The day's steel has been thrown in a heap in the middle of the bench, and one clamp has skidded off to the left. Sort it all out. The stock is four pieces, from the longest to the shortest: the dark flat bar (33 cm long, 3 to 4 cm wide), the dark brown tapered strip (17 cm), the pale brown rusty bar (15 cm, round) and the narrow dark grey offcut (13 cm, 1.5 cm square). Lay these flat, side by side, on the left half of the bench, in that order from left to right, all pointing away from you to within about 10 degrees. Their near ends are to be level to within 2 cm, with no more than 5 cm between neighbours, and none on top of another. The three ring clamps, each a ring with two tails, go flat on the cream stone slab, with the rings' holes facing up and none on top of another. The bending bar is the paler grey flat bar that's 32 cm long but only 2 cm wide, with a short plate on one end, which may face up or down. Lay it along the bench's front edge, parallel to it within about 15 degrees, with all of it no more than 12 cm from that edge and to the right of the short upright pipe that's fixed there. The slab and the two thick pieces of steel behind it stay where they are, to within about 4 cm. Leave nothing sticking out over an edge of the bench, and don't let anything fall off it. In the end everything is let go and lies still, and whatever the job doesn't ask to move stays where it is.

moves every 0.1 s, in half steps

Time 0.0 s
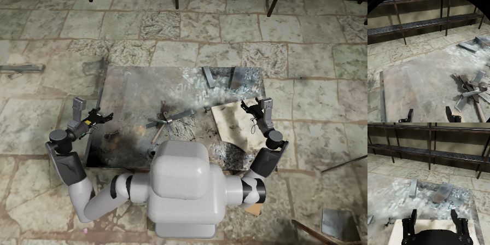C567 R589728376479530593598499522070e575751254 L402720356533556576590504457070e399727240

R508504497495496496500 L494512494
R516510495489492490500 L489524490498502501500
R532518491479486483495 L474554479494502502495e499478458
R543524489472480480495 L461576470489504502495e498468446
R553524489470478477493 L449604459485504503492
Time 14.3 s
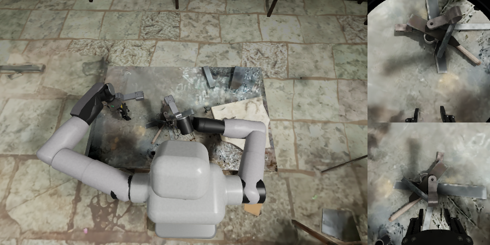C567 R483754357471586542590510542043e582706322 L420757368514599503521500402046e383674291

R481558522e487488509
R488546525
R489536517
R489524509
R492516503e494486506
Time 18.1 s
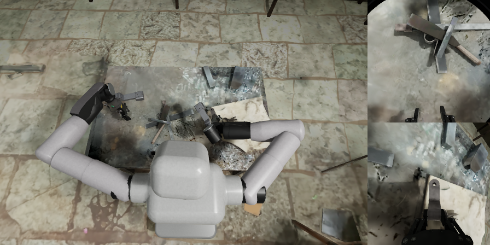C567 R548760364521576562579450535025e607679311 L420757368514599503521500402046e384672291

R640516499511504466490e533468466 Le505482504
R640516499511504466490e527472468 L514498500501504504500
R640514499509504466490 L534500497501508504500
R639516497509506466490 L575502491501520509495
R639516500510506467490 L602502488502528513495
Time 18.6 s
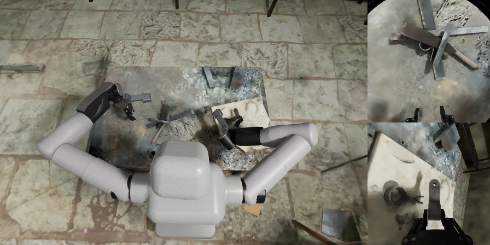C567 R586764365545557569559423526025e613672304 L430757367509600503512502401044e388668297

R608518503507502471490e529522467 L630502484500536514491
R587534493504506481490 L637504482501538516494
R544542490501504490490 L631504481498536516492
R518546491499504496490 L619504481497534517495
R502534496 L581504488498524511495
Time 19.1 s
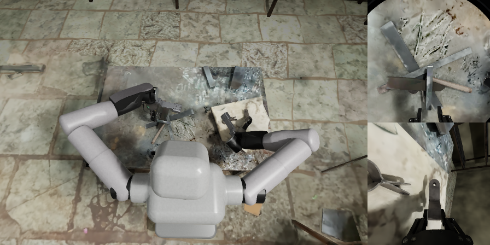C567 R600770365552550570551417522025e616678301 L460757364497600502483502401034e403663314

R499524496e502526496 L549504491498514508500
R499512498501500497514e506518491 L517502496499504506500
R502506496499502498509 L502502496
R502504496499502498505 L492502498
R501502497 L492502498
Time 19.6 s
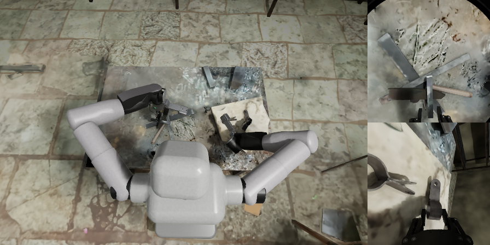C567 R600773365551550569550417523033e617681301 L467758363495600502476501403031e408662318

L492502498
L492502498
L494500502
hold
hold
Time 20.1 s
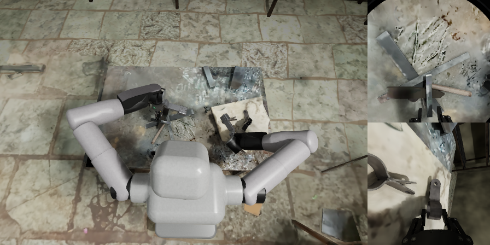C567 R600773365552550569550417523033e617680301 L466758363494600502477500403031e408662318

hold
hold
R496496493496498505500 L497518499501500494500
R488490486491498508500 L494534502502500489500
R488484482489498509500 L492554496501500490500
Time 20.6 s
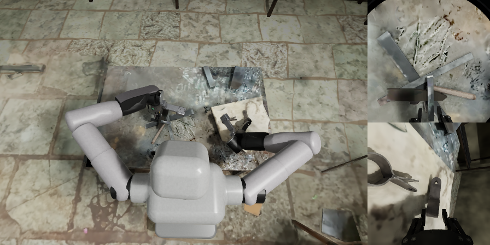C567 R598773362549555568553420528033e619679297 L466762364499600504477503403031e406665317

R486482483489496512500e539506436 L493566497500500493500
R488472482487496516500e547510412 L497558495
R491466475484498520500 L495544496
R476446497479494526500 L499526498
R465432516473490532500 L499518498
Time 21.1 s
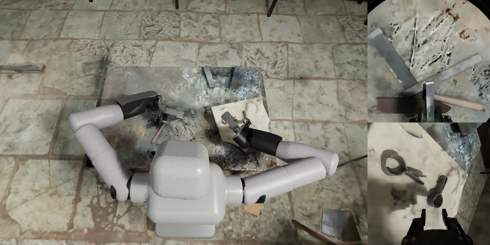C567 R592766357532577556564439547033e627676281 L466773364501600503477504403031e405671318

R453426552476488537500e510488465 L499512498500500500474
R447434573476486540500e495482511 L499510498501500502474
R464454562483490528500 L497506499499500503485
R478466546489494517500 L497504499498500501490
R491482523496498508500 L497504499500500500490
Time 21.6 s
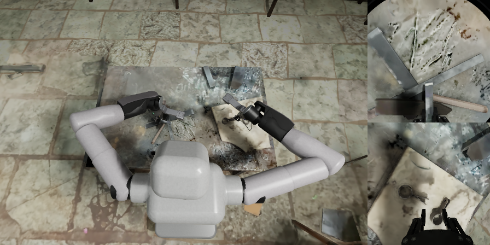C567 R581756368505590542571467562033e626672281 L466774364501600503477504403016e406671318

R499490510 L498504497500500500490
L498486497
L498466497
L499452503
L502446506
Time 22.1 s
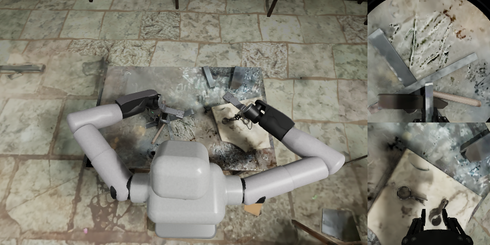C567 R581755369505590542571467562033e626671282 L465768363500600503477503403016e405669317

L503466505
L503484505e495504496
L501494502
hold
hold
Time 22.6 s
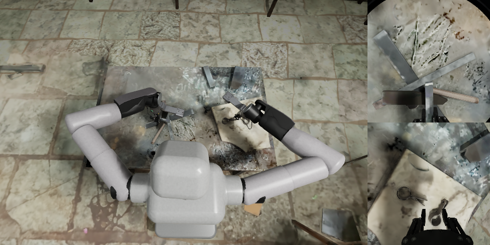C567 R581755369505590543571467562033e626671282 L465765363501600503477503403016e404668316

hold
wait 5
L486500497500506500490
L471498495500512500490
L436498490498528501490
L411498484498542504490
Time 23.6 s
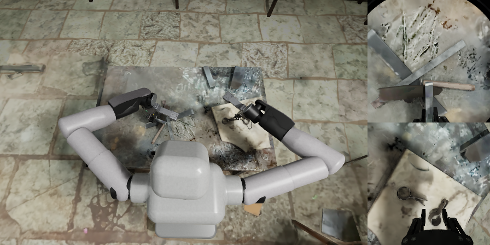C567 R581755369505590543571467562033e626671282 L459764363501600503465503407016e400667312

L397506482498554504490
L401514481498564501490
L411522482498566501490
L422526484498566501490
L429526487498566501490
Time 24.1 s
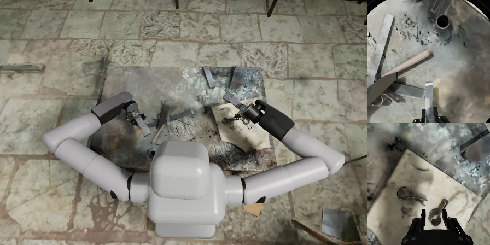C567 R581755369505590543571467562033e626671282 L434769358500600502414501449016e389668299

L429526487497566502490e475534469
L431528486496564501490e476540470
L437532484496562498490
L447534485497550499490
L461538488497538499490
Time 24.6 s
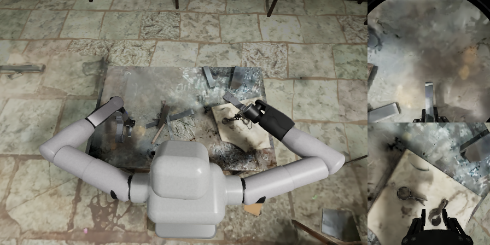C567 R581755369505590543571467562033e626671282 L418776356499600501400499504016e385674294

L480542492497518499490
L495542492
L501530494
L502520496
L501512497497502499514
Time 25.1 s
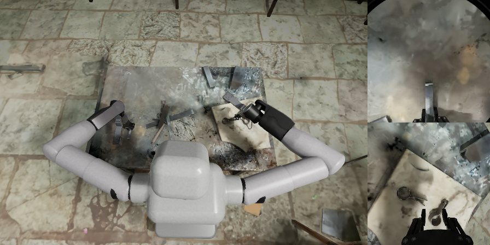C567 R581755369505590543571467562033e626671282 L416783355500600500400500508017e385677295

L501506497497502499512
L499502498500500500509
hold
L501502497
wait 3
L501486497
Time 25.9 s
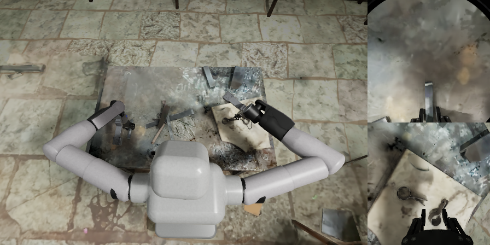C567 R581755369505590543571467562033e626671282 L416783355500600500400500508026e385677295

L499470498
L520458508500502500506
L538454518500504500506
L576456532501508502515
L601460541504510502512
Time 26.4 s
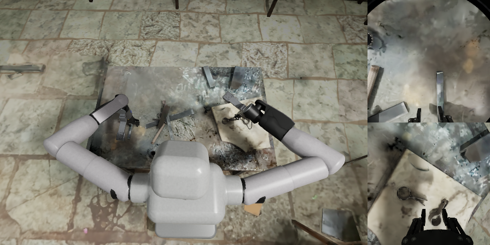C567 R581755369505590543571467562033e626671282 L427773359499600500401499510039e389673300

L619462546504514502512
L620462548501512502506
L622460551502512503505
L621460552502512503500
L609462546502512503500
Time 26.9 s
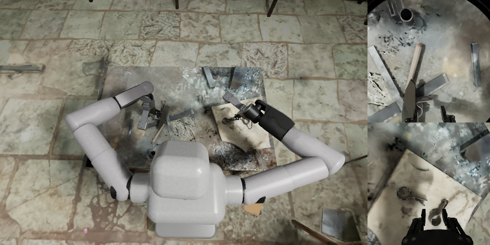C567 R581755369505590543571467562033e626671282 L455765369498600500402498519048e406667318

L597466542502510503500e577494548
L569476529501508502500e554500531
L547488517
L518494510
L507498503
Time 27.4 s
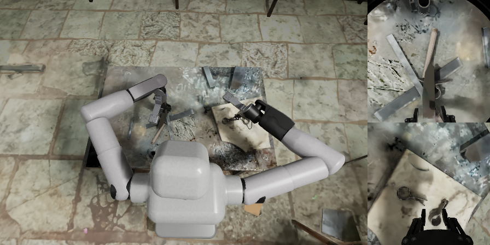C567 R581755369505590543571467562033e626671282 L470760375496600501403496525048e419666325

hold
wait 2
L500516500499500498500
L498534501497500495500
L497552499
L494562499498500497500
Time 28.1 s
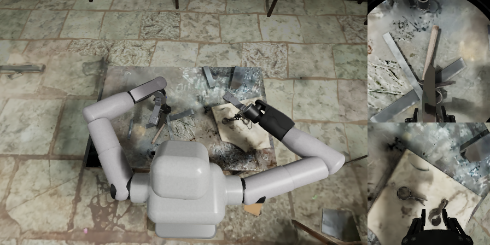C567 R581755369505590543571467562033e626671282 L470766376498600500403498525048e418670326

L498554497
L501540497
L501524502
L502516499
L501508502502498499471
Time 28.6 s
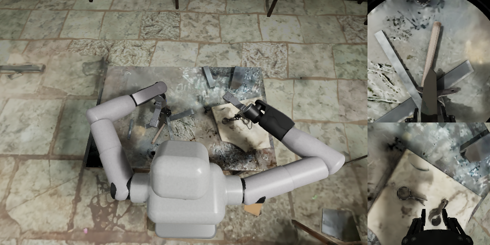C567 R581755369505590543571467562033e626671282 L470775375499600499403499525048e419675327

L501502502502500499471
L500500500500500500482
L500500500500500500485
L500500500500500500485
L500500500500500500485
L500482500
L500464500
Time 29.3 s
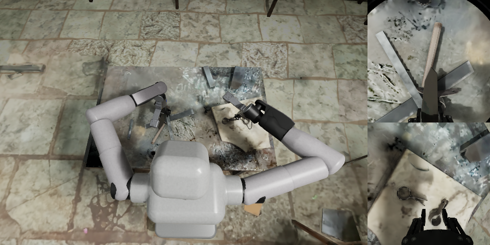C567 R581755369505590543571467562033e626671282 L470775375499600499403499525036e419675327

L501452504
L499450506
L498470504
L498488504
hold
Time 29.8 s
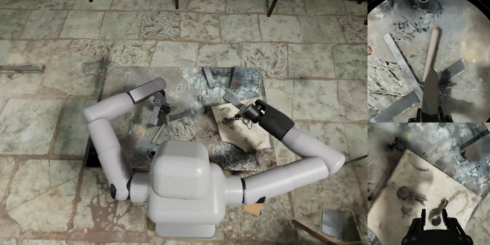C567 R581755369505590543571467562033e626671282 L470767375499600500403499525036e417670325

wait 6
L486498497500490500490
L471498493500480500490
L440496489500460500490
L420494483500444500490
L410496483501434502490
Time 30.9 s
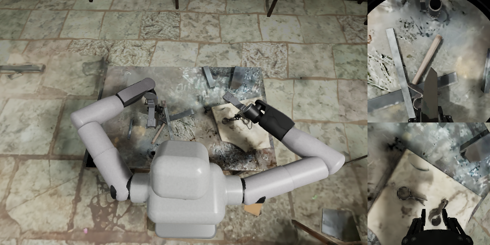C567 R581755369505590543571467562033e626671282 L459766373499600499400499497036e409668320

L416500481502428499490
L430506484502426499490
L439508487500424500490
L448508486500426500490
L445510486500426500490
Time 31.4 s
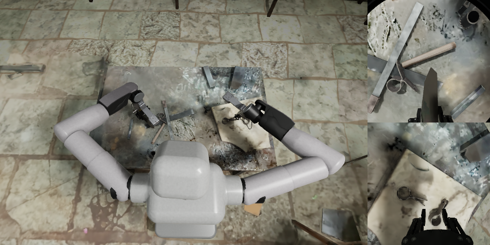C567 R581755369505590543571467562033e626671282 L440767369500600500430500428036e396669309

L445510486500426500490
L446510487500426500490
L448510486500426500490
L448512486500426500490
L448512486500426500490
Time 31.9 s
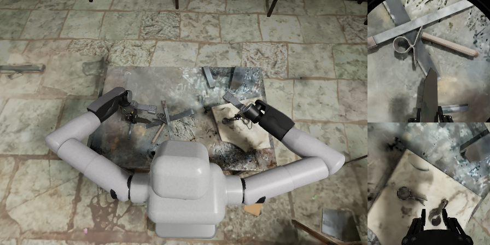C567 R581755369505590543571467562033e626671282 L428769366500600500486500401036e389671301

L446510487500424500490
L446510487500424500490
L447510489500426500490
L446512487500426500490
L445512489501426502490
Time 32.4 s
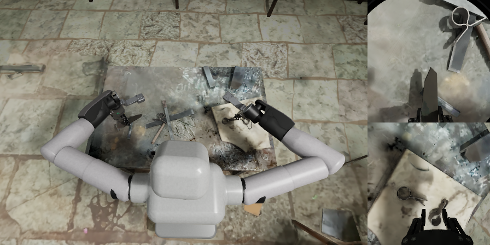C567 R581755369505590543571467562033e626671282 L413772363500600500560500420036e384676293

L444512487500426500490
L444512487500426500490
L444512487498426501490
L438510486499424503490
L438512490501430504490
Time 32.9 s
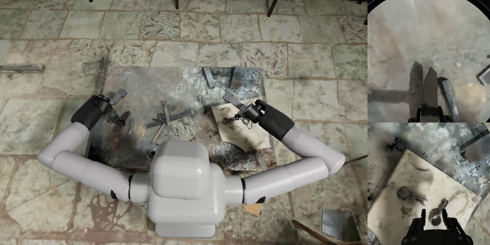C567 R581755369505590543571467562033e626671282 L402775360501600501595499468036e382678289

L442520485498434504490
L462538486497460502490e503494508
L481546493498486501490e508492519
L494532499
L497518499
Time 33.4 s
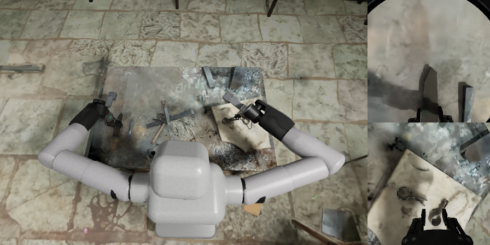C567 R581755369505590543571467562033e626671282 L396782359501600501600499492036e382678289

L499510498499502503514
L499504498499502503512
L500502500498500501509
hold
hold
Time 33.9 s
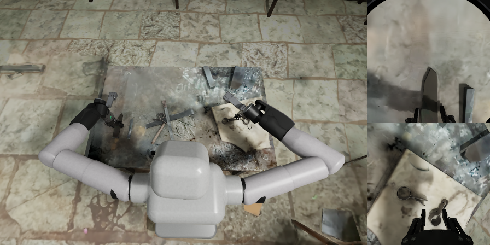C567 R581755369505590543571467562033e626671282 L396783359500600501600500492046e383678290

L498504497
L498502497
hold
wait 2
L500484500
L500468500
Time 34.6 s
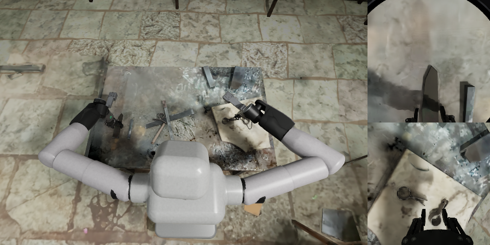C567 R581755369505590543571467562033e626671282 L395782358500600499600500492046e383678290

L514460503502512499500
L527462504502524499500
L548472504502542499494
L563478504502558499494
L578482499501566497491
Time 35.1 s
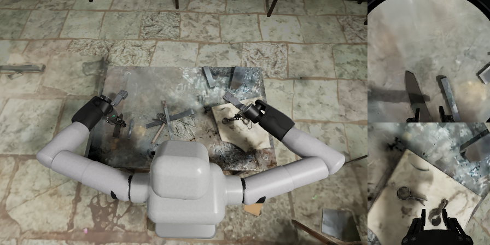C567 R581755369505590543571467562033e626671282 L405774359499600500590501456041e383675290

L583482498502570499494e513468523
L584484500502574499495e516466528
L579484501500574500500
L578488499500572500500
L578490499501574502500
